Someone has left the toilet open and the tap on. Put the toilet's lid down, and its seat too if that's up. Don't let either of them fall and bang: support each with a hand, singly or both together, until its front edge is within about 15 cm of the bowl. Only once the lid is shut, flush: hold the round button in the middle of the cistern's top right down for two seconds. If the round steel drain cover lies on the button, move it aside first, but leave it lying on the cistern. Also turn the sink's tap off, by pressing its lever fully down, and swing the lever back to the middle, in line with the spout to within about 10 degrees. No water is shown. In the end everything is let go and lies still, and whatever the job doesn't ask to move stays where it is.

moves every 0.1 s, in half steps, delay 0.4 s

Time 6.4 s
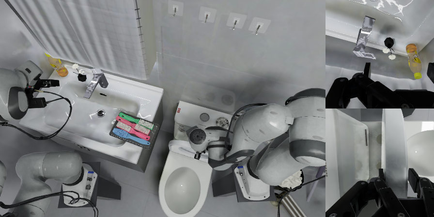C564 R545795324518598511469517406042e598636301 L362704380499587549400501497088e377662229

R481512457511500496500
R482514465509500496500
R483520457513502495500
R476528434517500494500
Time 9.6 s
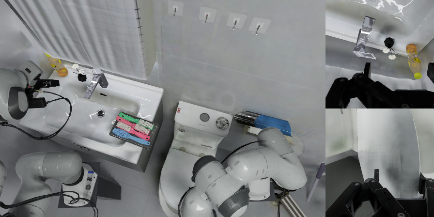C564 R525846254498574568484567427055e542692267 L362704380499587549400501497088e377662229

R495550487512492499500
R498542492512496498500
R497546495511500494500
R496564489513498495500
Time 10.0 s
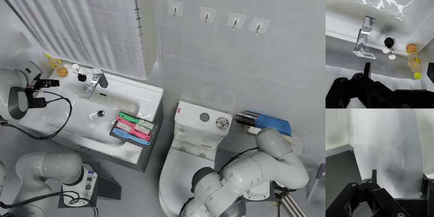C564 R524856250494569572488571430062e543705259 L362704380499587549400501497088e377662229

R497550495512498498500
R498532500512500498505
R501524504509502494505
R498530502509500496500
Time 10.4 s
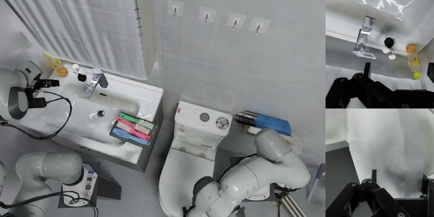C564 R522867246493565576492575434062e546719253 L362704380499587549400501497088e377662229

R500526500510500498500
R501516504510502498500
R501512504508502498500e523526483
R501512504e523520483
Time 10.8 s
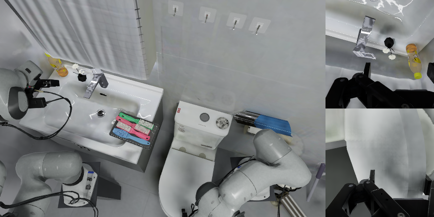C564 R522876244493561579495578438067e550732250 L362704380499587549400501497088e377662229

R501508504506500499500
R501510504506500499500
R501512504505502497500
R501504506506500499500
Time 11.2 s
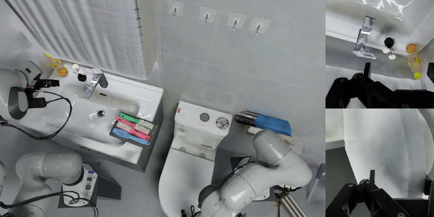C564 R521880243494559581495580441067e554740248 L362704380499587549400501497088e377662229

R501498506
R502492508
R502492508
R502492508
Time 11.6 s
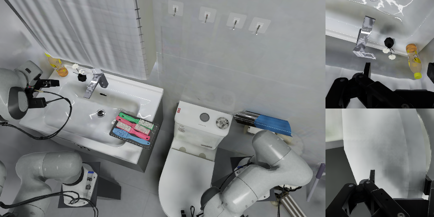C564 R521883243494558581496581442067e557744246 L362704380499587549400501497088e377662229

R502492508
R502492508
R502494508
R502496508
R502496508
R503478483
R505462458
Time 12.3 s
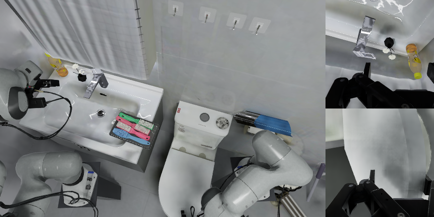C564 R521883243494557582496582442067e558744246 L362704380499587549400501497088e377662229

R507448435
R503464456
R506470507492500500500
R507468543483500497500e448384517
R508446549479500498500e442356525
R512442547480500500495
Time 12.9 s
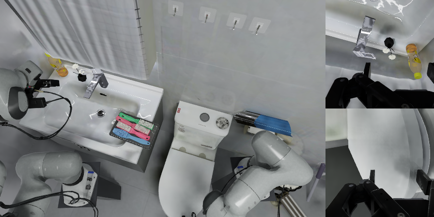C564 R522875234494556583496583444067e558740243 L362704380499587549400501497088e377662229

R519458543482498500495
R517464554479498498500
R504472536485500499500
R505472534488500501500
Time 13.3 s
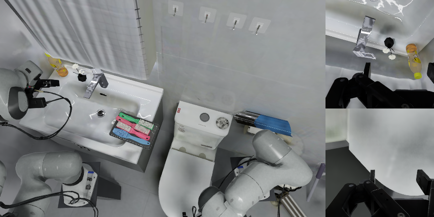C564 R523867241495564577497577436066e551721246 L362704380499587549400501497088e377662229

R514474536488500501500
R519460551484502499500
R506470540487502499500
R505476536489502498491
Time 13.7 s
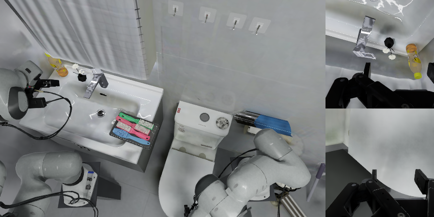C564 R526859250496572569498569428062e546703255 L362704380499587549400501497088e377662229

R514478536489502498491
R517460554485504497493
R504470540487504499500
R508478537489504498495
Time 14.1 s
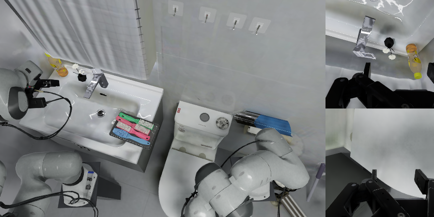C564 R528852259498577563497563423061e545691263 L362704380499587549400501497088e377662229

R512478536491502498495
R517462554487504497500
R506472540489504498500
R507478535491504498494
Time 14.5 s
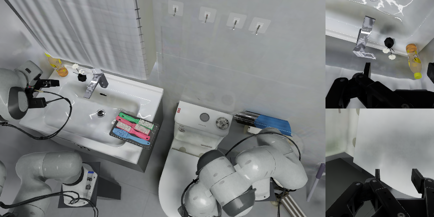C564 R530846268501582557496557418052e545681271 L362704380499587549400501497088e377662229

R512476536491502498494
R515460554487504497500
R507470542489504498500
R507478535489502498495
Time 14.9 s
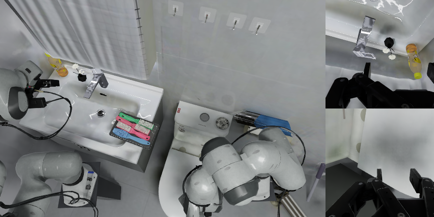C564 R533839277504585552494552415047e547673280 L362704380499587549400501497088e377662229

R509476535491502498495
R515460554487506499500
R506470540489504498500
R507478533489502498495
